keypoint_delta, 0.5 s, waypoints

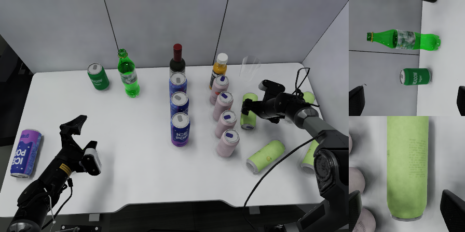R 287 777 418, -12 92 38, 95 22 -22, 80. L -255 648 284, 24 35 91, 6 92 -38, 95. Camera 870, 0 89 46, 100 0 0

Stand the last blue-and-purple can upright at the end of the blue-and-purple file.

R500500500496499501504501499 L411554492522499495379554496
